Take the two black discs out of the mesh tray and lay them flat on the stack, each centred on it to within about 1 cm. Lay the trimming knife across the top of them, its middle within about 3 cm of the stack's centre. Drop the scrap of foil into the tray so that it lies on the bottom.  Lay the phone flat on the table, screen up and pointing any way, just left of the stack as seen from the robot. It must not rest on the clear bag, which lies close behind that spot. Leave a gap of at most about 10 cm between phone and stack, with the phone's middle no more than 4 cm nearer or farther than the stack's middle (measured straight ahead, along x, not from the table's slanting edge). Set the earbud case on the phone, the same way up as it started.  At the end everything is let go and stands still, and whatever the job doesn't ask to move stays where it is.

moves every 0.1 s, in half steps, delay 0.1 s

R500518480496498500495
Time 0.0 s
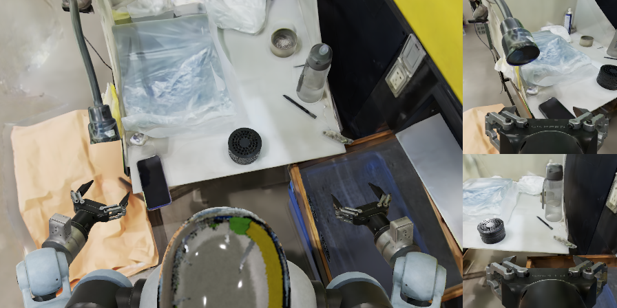C571 R575763323476556579596501529104e569722175 L418764326524558578595500470104e426729180

R501536462494498499495
R504562433488498499486e509428459
R502578417484496500489e517412456
R504590403480496498482
R504590403482496500487
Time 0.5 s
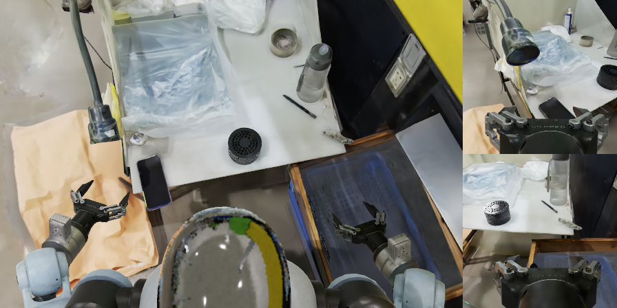C571 R575777308474564572595502532088e570710168 L418764326524558578595500470104e426729180

R502588403482496500482e511434476
R504590401482496500488e522434483
R500588401482496500482
R504590403480496500488
R504576417484496500485e522468497
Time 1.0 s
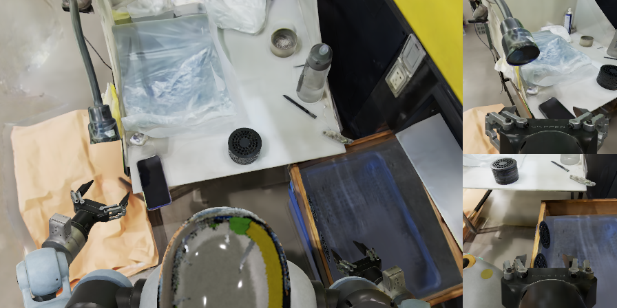C571 R576798285471574561593507536062e572698164 L418764326524558578595500470104e426729180

R503564427488496499491e526470501
R501548443490498499491
R501536458492500499495
R502516480
R501506492e512492503
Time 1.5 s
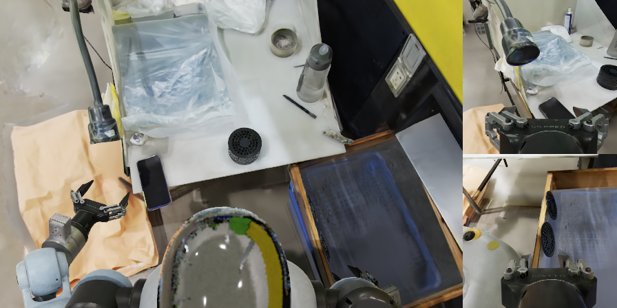C571 R576809273471578555593509537051e575694164 L418764326524558578595500470104e426729180

Re512494503
R500502496
hold
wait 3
R492504513503502492493
R485506528506506481493
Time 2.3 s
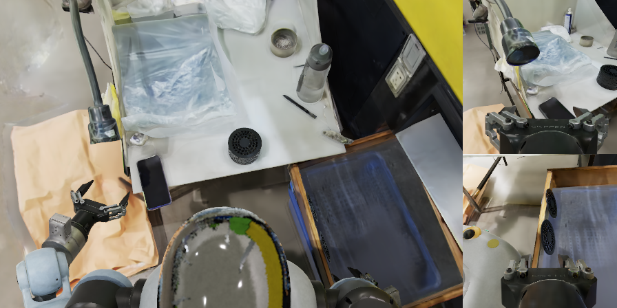C571 R577810273474579555593506536050e574694164 L418764326524558578595500470104e426729180

R468502552511510472485
R460500567516512464488e468524498
R456502568516512466485e487530506
R457508558513510472490
R474516548508506485493
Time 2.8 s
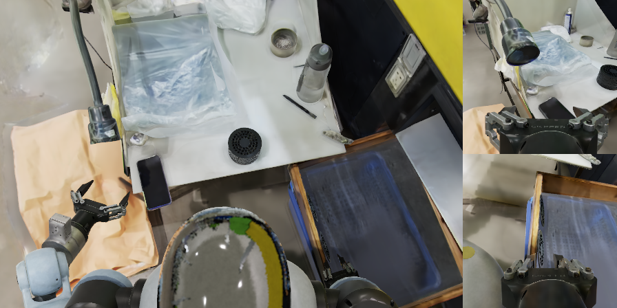C571 R570812286504576565593473526030e568700164 L418764326524558578595500470104e426729180

R486524536503502496500e531542522
R503526522e553528522
R500522516
R501514510
R503506506e528504511
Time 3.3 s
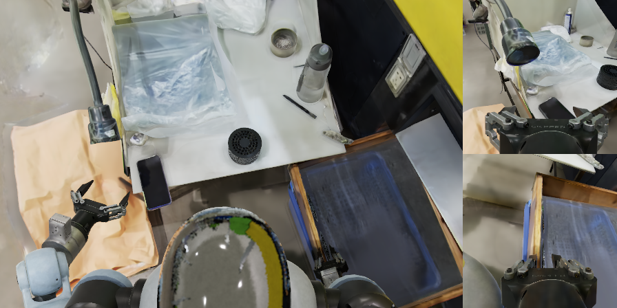C571 R569817291506575566593471524027e571707167 L418764326524558578595500470104e426729180

R500502502500500500473e533498510
R500502502500500498473
R500502500500500500482
hold
hold
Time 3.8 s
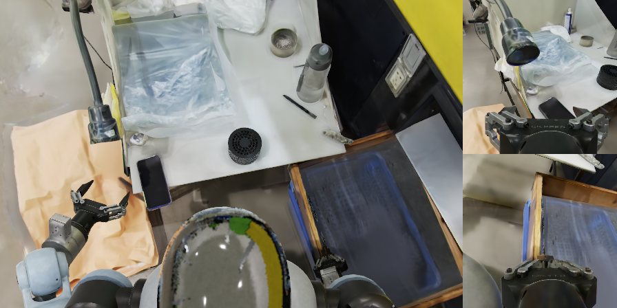C571 R569818292506575566593471524002e574707168 L418764326524558578595500470104e426729180

hold
hold
R494472499
R486444498
R481406525513488490499
R482384549524474481499
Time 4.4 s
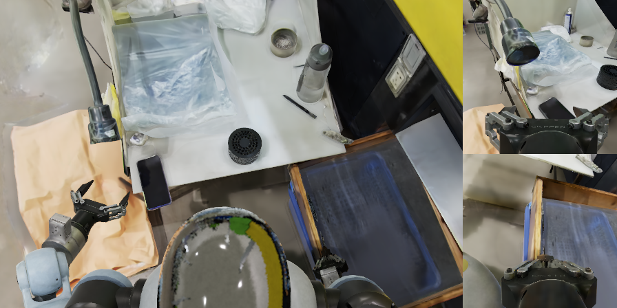C571 R567808292507573568591467526002e577703168 L418764326524558578595500470104e426729180

R477382563528466478499e560456509
R478384571531462476499e567466518
R463404577533460476499
R449426577531460474499
R431448579533460474499
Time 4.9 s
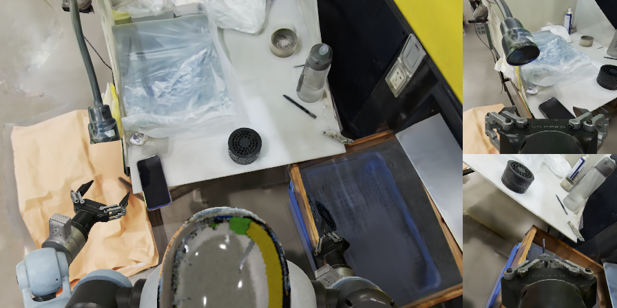C571 R559783310494552585568439542002e590699173 L418764326524558578595500470104e426729180

R419460580533460476499
R411482577531460476499
R405488580533460476499
R405492580533462476499
R405492580533462474499
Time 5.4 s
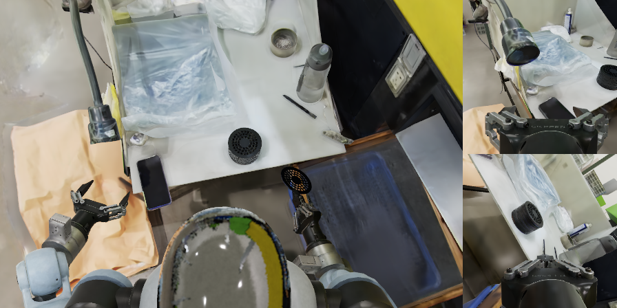C571 R535776330471529591535414538002e599718189 L418764326524558578595500470104e426729180

R405492580531460474499
R405492580531460474499
R414496575529464476499
R420504570526468479499
R444522553516480486499
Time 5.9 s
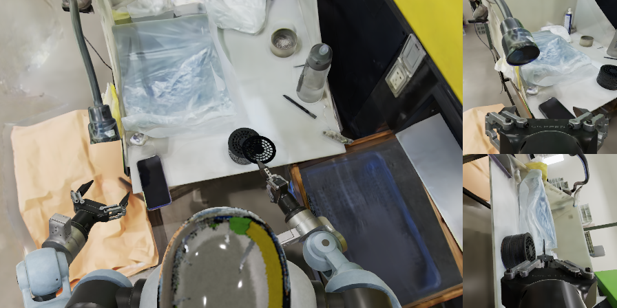C571 R511775348446514583503402519002e600737211 L418764326524558578595500470104e426729180

R466534536507492495499
R478540521
R484534516
R491518507
R496506502
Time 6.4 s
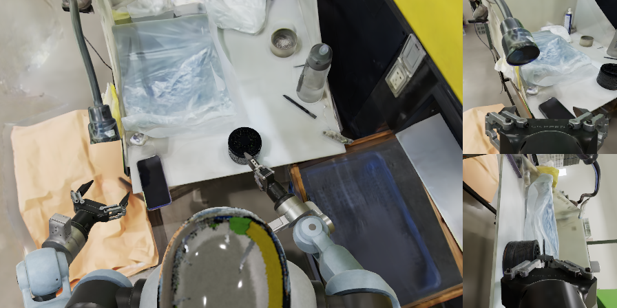C571 R506783354443513581500401516002e596744220 L418764326524558578595500470104e426729180

hold
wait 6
R500498500500500500515
R500498500500500500515
R500500500490500499512
R500500498478500499500
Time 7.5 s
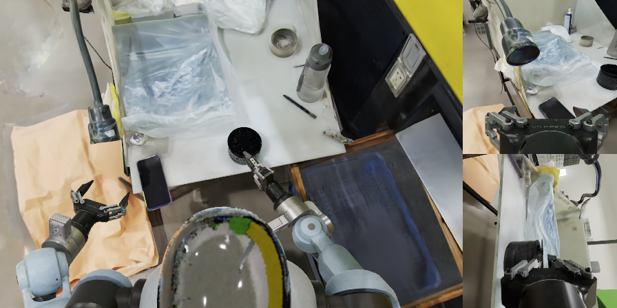C571 R506784354443516581500402520015e596745221 L418764326524558578595500470104e426729180

R500494500468500498500
R500492500462500499500
R501486492468500500500
R502486482476500499500
R501490474488500499500
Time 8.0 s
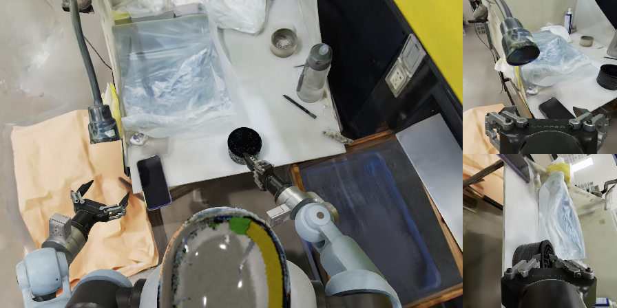C571 R506785352444541572499412548015e599743222 L418764326524558578595500470104e426729180

R500490470
R501500478
R501500492
hold
hold
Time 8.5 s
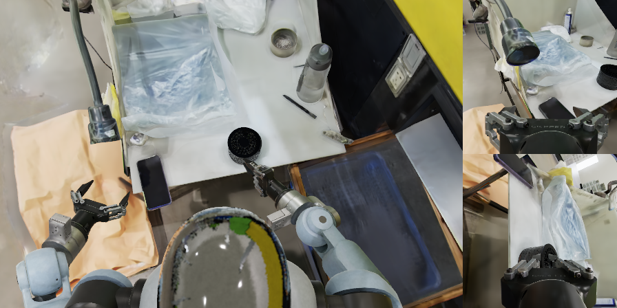C571 R506783348444541572499413549015e601740217 L418764326524558578595500470104e426729180

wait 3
R517494476498502502500
R532486452496504502500
R557506435481518512506
R574522429469532524506
R582536430465536526509
R581538434465538526507
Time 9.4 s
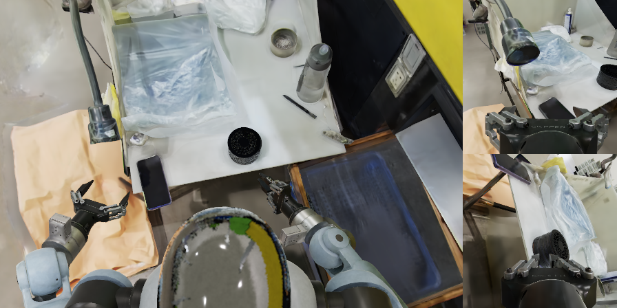C571 R521786333451547574522425562021e603729203 L418764326524558578595500470104e426729180

R581538438463540527509
R579538436463538527507
R581538438465538526509
R581540438463538527506
R581540436463538527509
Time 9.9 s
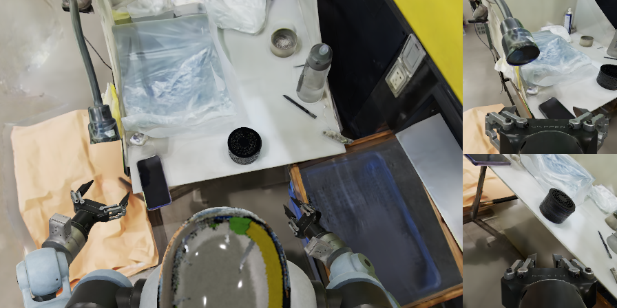C571 R542796318463561571562459567033e598716186 L418764326524558578595500470104e426729180

R583538437465538524507
R583540435463538525509
R583540437463538527506e462482466
R576536444468536522508e465490474
R571534451472532520505
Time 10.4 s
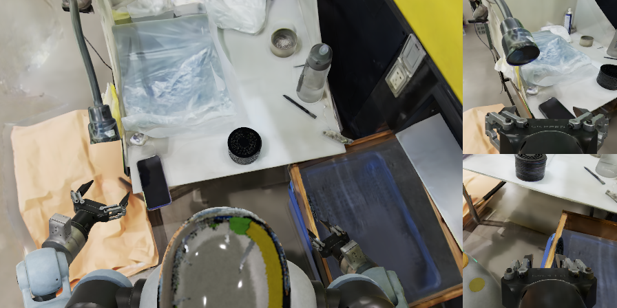C571 R562805303470574560588496548044e591709176 L418764326524558578595500470104e426729180

R550526462478522515505
R541520473483516510500
R518510486493508507500
R507504495
R500502496
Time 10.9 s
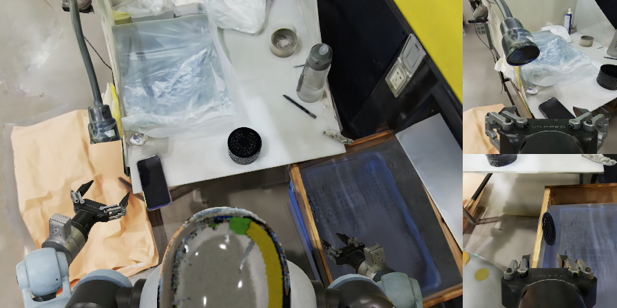C571 R570809297470578555592509537049e587709175 L418764326524558578595500470104e426729180

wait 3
R490504519505504491496
R481506541510506483500
R456502572519508474486
R451502593524512465488
R442504590523510471484
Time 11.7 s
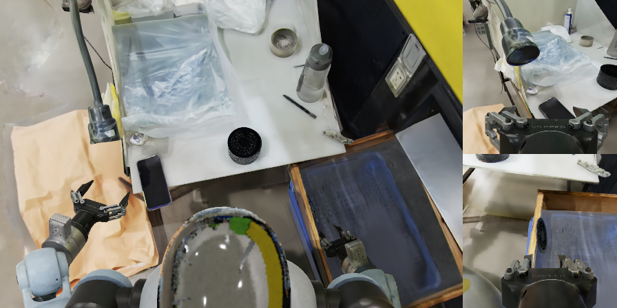C571 R566811309492576565594485530037e581717176 L418764326524558578595500470104e426729180

R449506581519508475490
R472520554510506485493
R484530536503502496500e504538532
R503530522e520522528
R502524516
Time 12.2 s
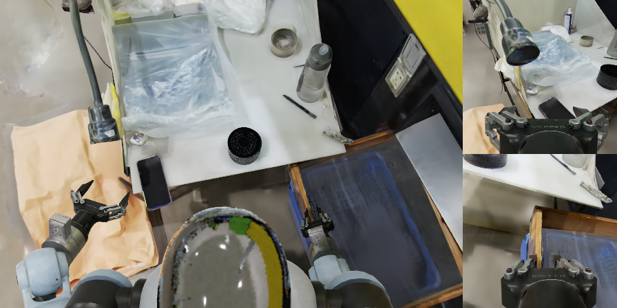C571 R560816322504570572593471524027e573731183 L418764326524558578595500470104e426729180

R501514508
R501506506
R498502504502500500473
R498500502502500500473e517498506
R500502500500500500483e517498506
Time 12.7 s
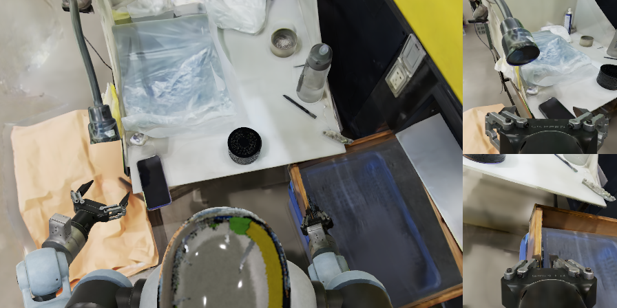C571 R561817323504569572593471523002e575733185 L418764326524558578595500470104e426729180

hold
hold
hold
hold
R492474499
R483448496
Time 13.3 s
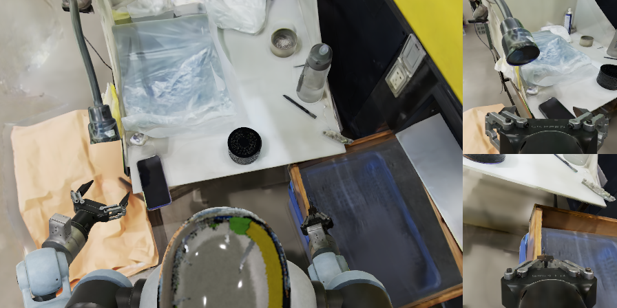C571 R560817323504570571593471524002e578731185 L418764326524558578595500470104e426729180

R480406502511488493499
R481380508522476483499
R479376513527468477499
R478382515531464474499
R464406520531462472499
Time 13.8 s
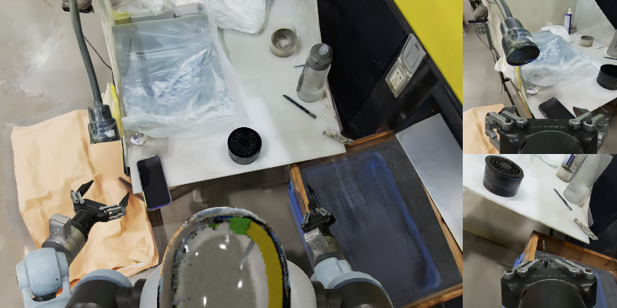C571 R555790325497555583580451535002e588722183 L418764326524558578595500470104e426729180

R453428526529464472499
R438450534529462474499
R430462541531462474499
R427480543531464472499e524540551
R421488546531464472499e517548558
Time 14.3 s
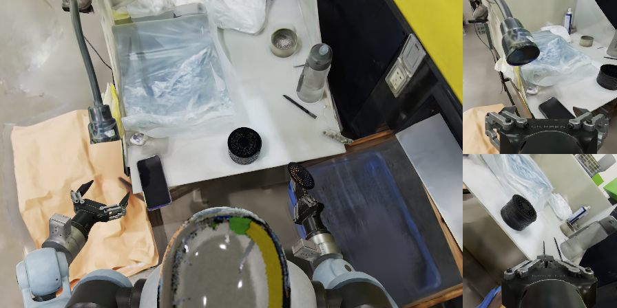C571 R539777334479534592549423540002e600721192 L418764326524558578595500470104e426729180

R421492548531462474499
R421492548531462474499
R421494548529464472499
R419492548529464472499
R425498547527466475499
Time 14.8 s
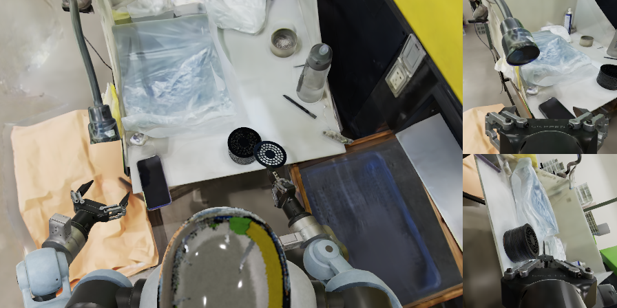C571 R517774345454517587515405527002e603733209 L418764326524558578595500470104e426729180

R433506546526470479499
R452524536515482488499
R469534528507492495499
R478536517
R486534516
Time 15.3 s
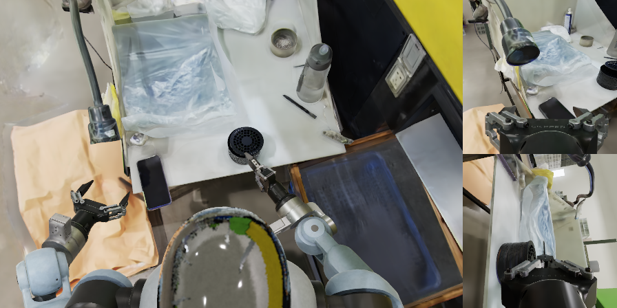C571 R506780353443512581501401516002e601741222 L418764326524558578595500470104e426729180

R493518507
R498504502
hold
hold
R500498500500500500515
R500498500500500500515
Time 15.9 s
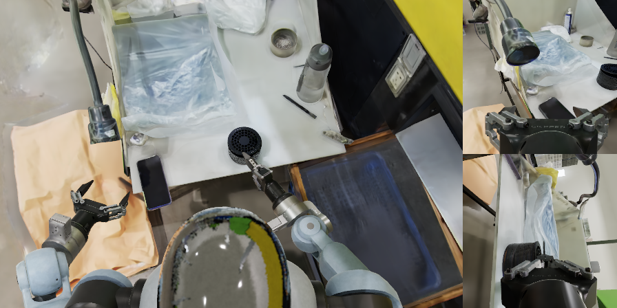C571 R505783354443512581501401516003e600743224 L418764326524558578595500470104e426729180

R500498500490500499512
R500500498478500501500
R500492500468500502500
R500494498462500503500
R497488490468500502500
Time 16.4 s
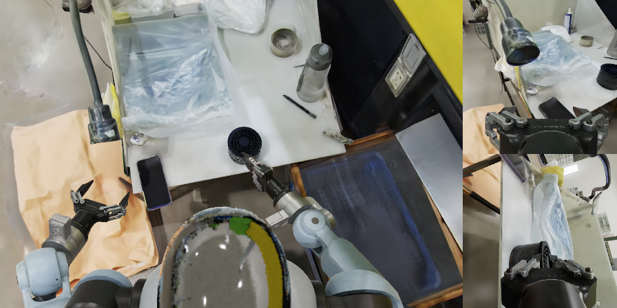C571 R505785354443531576502408539015e602742224 L418764326524558578595500470104e426729180

R496488482476500503500
R497488474488500501500
R498490470
R497498476
R499500490
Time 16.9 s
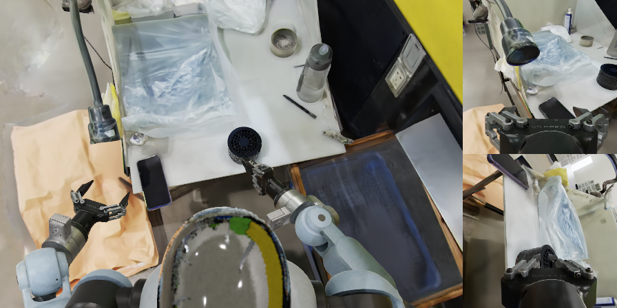C571 R504783348442539572503413549015e604739223 L418764326524558578595500470104e426729180

hold
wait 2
R514492482498502502500
R530484464
R559494501481508512500
R580506547464516522500
